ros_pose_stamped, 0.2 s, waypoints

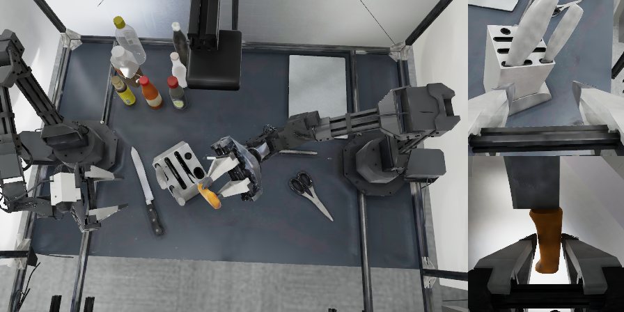R -163 27 364, -67 66 34, -73 -52 -44, 26. L -162 247 277, 23 -83 -50, -97 -26 -2, 61. Camera -267 -27 1037, 26 1 -96, 5 -100 0
right_pose: {position: {x: -0.1633, y: 0.0274, z: 0.3643}, orientation: {x: -0.570, y: 0.083, z: 0.661, w: 0.480}}
right_gripper: {position: 0.0265}
left_pose: {position: {x: -0.1623, y: 0.2469, z: 0.2773}, orientation: {x: 0.685, y: -0.531, z: 0.400, w: 0.298}}
left_gripper: {position: 0.0611}

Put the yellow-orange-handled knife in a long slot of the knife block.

right_pose: {position: {x: -0.1447, y: 0.0427, z: 0.3222}, orientation: {x: -0.574, y: 0.093, z: 0.659, w: 0.477}}
right_gripper: {position: 0.0000}
left_pose: {position: {x: -0.1623, y: 0.2469, z: 0.2771}, orientation: {x: 0.685, y: -0.530, z: 0.400, w: 0.299}}
left_gripper: {position: 0.0620}
